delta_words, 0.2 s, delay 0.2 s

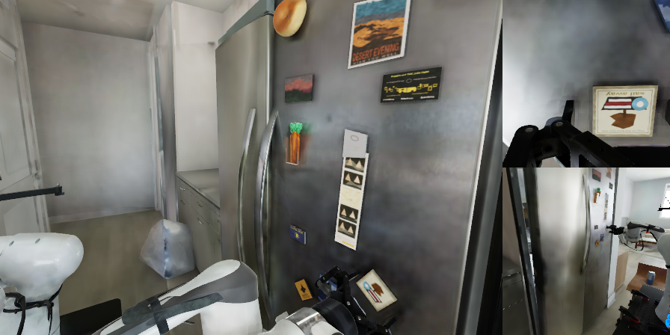R 244 323 431, 82 1 58, -47 -58 67, 88. Camera 1416, 0 16 99, 100 -1 0

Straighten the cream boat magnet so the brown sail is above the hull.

R right 3 up 9 away 3 tipaway 0
